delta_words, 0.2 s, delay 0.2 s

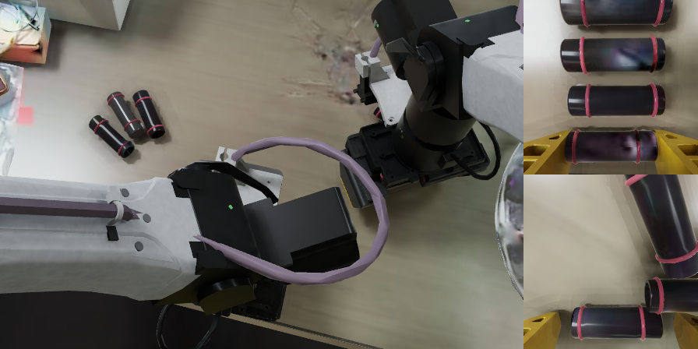R 174 687 299, 0 100 2, 95 0 32, 75. L -1 686 197, 4 97 25, 98 2 -21, 50. Camera 703, 4 92 40, 100 -4 0

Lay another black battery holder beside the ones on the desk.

R close 1 L right 1 up 1 away 1 tipaway 0 close 7
